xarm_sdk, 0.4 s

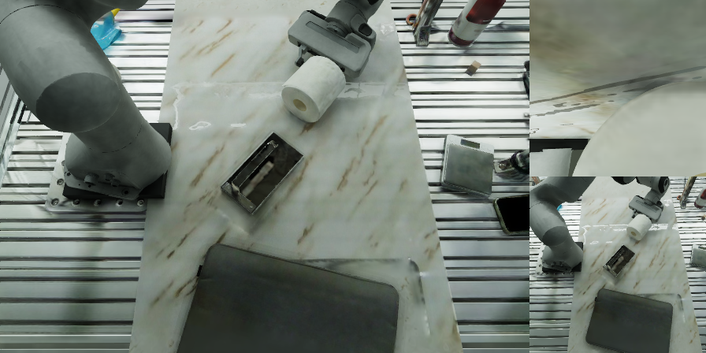R 384 226 52, -58 -77 -26, 80 -60 0, 56. Camera 279 -318 709, -1 38 -92, 100 0 -1
arm.set_servo_cartesian([383.9, 226.4, 52.2, 178.9, 75.1, 51.9])
arm.set_gripper_position(611)

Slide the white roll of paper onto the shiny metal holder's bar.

arm.set_servo_cartesian([385.3, 227.3, 51.2, 179.1, 75.1, 51.8])
arm.set_gripper_position(177)
